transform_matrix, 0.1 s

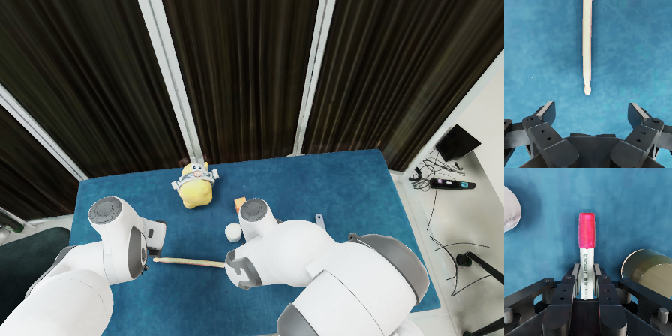R 355 -55 23, -5 -10 -99, 7 -99 10, 15. L 348 293 134, 0 0 -100, -99 15 0, 85. Camera 66 -2 1110, 49 -3 -87, -7 -100 -1
right matrix: 0.996 0.068 -0.054 0.355 0.062 -0.993 -0.100 -0.055 -0.060 0.097 -0.994 0.023; gripper: 0.015
left matrix: -0.146 -0.989 -0.004 0.348 -0.989 0.146 0.001 0.293 0.000 0.004 -1.000 0.134; gripper: 0.085

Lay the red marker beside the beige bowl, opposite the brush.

right matrix: 0.996 0.065 -0.055 0.353 0.060 -0.994 -0.096 -0.055 -0.061 0.092 -0.994 0.026; gripper: 0.004
